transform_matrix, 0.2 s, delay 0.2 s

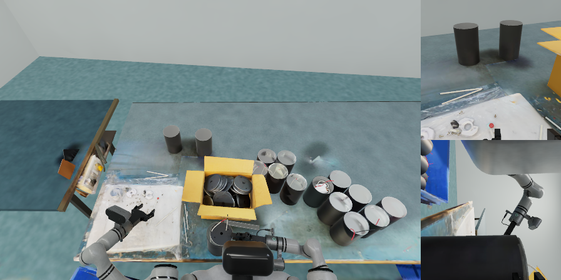R 217 2 169, 14 99 0, 0 0 100, 24. L 338 417 153, 77 -32 -56, -38 -92 0, 64. Camera -94 77 1181, 65 3 -76, 3 -100 -2
right matrix: -0.990 0.000 0.140 0.217 0.140 -0.004 0.990 0.002 0.000 1.000 0.004 0.169; gripper: 0.024
left matrix: 0.518 -0.383 0.765 0.338 -0.216 -0.924 -0.316 0.417 0.828 -0.002 -0.561 0.153; gripper: 0.064

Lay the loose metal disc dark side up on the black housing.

right matrix: -0.990 -0.001 0.141 0.210 0.141 -0.004 0.990 -0.050 0.000 1.000 0.004 0.169; gripper: 0.027
